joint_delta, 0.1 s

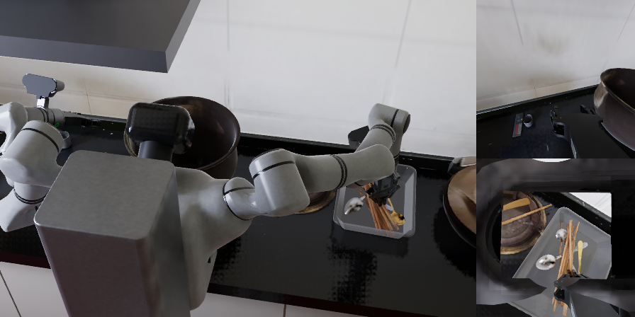R joints 41 82 -83 -32 -136 -76 132, 409 -485 38, 14 -9 -99, 46 -88 14, 5. L joints -11 -114 43 113 130 92 -152, 422 335 202, 77 -20 -61, -25 -97 0, 66. Camera -746 -289 1234, 72 13 -68, 17 -98 0

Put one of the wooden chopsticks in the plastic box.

R503499500502500500499513
